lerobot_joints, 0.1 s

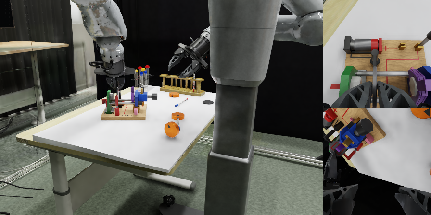R joints -138 -81 117 -134 156 12 -65, 243 -188 192, 54 55 -64, -84 31 -45, 50. L joints 15 -81 21 -69 -84 33 3, 464 -129 110, 23 -44 -87, -89 -45 0, 4. Camera -139 736 389, 41 -85 -32, -90 -43 0
{"right_j1.pos": -138.4, "right_j2.pos": -80.7, "right_j3.pos": 117.4, "right_j4.pos": -134.5, "right_j5.pos": 156.3, "right_j6.pos": 11.8, "right_j7.pos": -65.0, "right_grip.pos": 63, "left_j1.pos": 14.7, "left_j2.pos": -81.3, "left_j3.pos": 21.4, "left_j4.pos": -69.3, "left_j5.pos": -84.4, "left_j6.pos": 32.8, "left_j7.pos": 2.9, "left_grip.pos": 6}

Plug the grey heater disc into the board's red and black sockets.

{"right_j1.pos": -138.4, "right_j2.pos": -80.7, "right_j3.pos": 117.4, "right_j4.pos": -134.5, "right_j5.pos": 156.3, "right_j6.pos": 11.8, "right_j7.pos": -65.0, "right_grip.pos": 64, "left_j1.pos": 15.1, "left_j2.pos": -81.6, "left_j3.pos": 21.6, "left_j4.pos": -68.6, "left_j5.pos": -84.2, "left_j6.pos": 32.5, "left_j7.pos": 2.5, "left_grip.pos": 0}
